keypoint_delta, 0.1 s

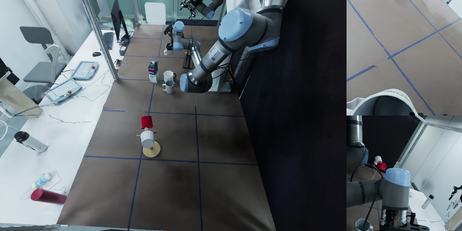R 99 508 1360, -53 26 -81, -78 -52 35, 88. L -1 759 1345, -16 78 60, 63 -39 67, 6. Camera 1020, 1 82 57, 100 -1 0

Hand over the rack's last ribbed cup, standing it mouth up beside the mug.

R500500500500500500500500500 L512589516500544427503528435
